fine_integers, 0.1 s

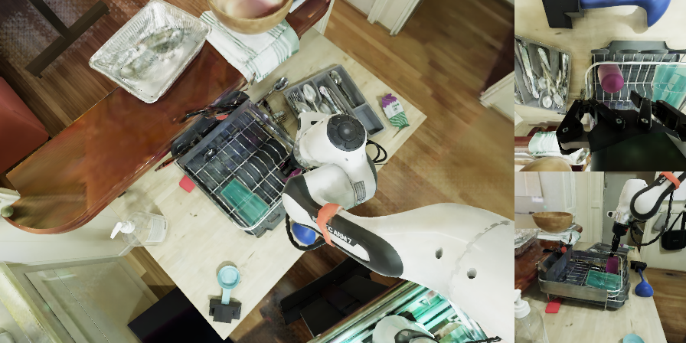R 596 16 163, 20 5 -98, -27 96 0, 74. Camera 442 217 915, 23 -13 -97, -49 -87 0
59566,1584,16309,-3997,29115,413,7406

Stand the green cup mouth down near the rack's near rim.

59567,5205,20265,-4443,30396,186,8407
